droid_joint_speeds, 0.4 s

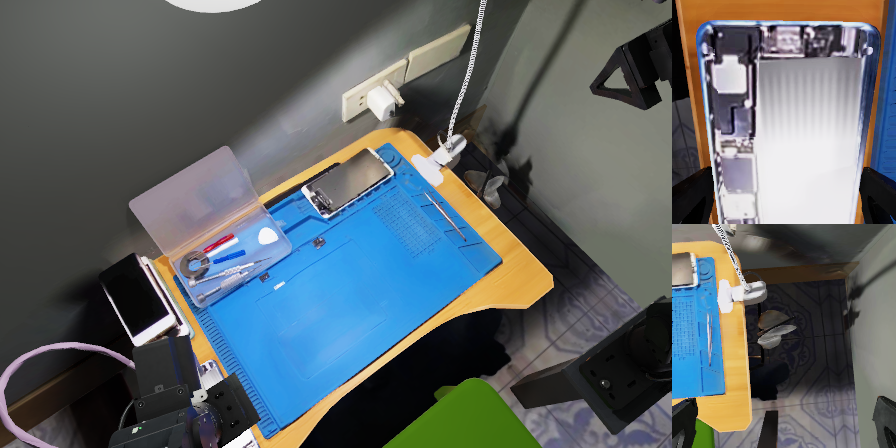R joints -13 75 91 -78 -6 -12, 280 -360 305, 48 -2 -88, 0 -100 2, 90. L joints -14 87 38 -31 -2 -15, 247 256 18, 17 -1 -99, 2 -100 1, 75. Camera 130 129 707, 36 -23 -90, -53 -85 0

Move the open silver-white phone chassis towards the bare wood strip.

[0.00, 0.00, 0.00, 0.00, 0.00, 0.00, 0.00, 0.00, 0.00, 0.00, 0.00, 0.00, 0.00, 0.25]
